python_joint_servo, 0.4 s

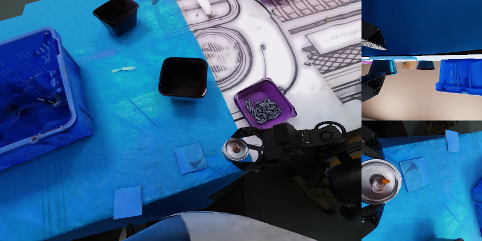R joints 20 -37 11 -126 14 19 69, 240 -96 83, 0 71 -71, 100 0 0, 76. L joints 49 9 -26 -56 123 -15 -95, -30 249 11, 99 17 -1, 1 -2 100, 42. Camera 145 40 649, 32 7 -94, 5 -100 -6
right.servo_j([0.355, -0.640, 0.198, -2.199, 0.246, 0.333, 1.212])
right.gripper.move(0.076)
left.servo_j([0.850, 0.159, -0.446, -0.978, 2.147, -0.269, -1.660])
left.gripper.move(0.042)

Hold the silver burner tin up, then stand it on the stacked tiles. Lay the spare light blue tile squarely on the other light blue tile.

right.gripper.move(0.035)
left.servo_j([0.783, 0.159, -0.501, -0.887, 2.211, -0.240, -1.712])
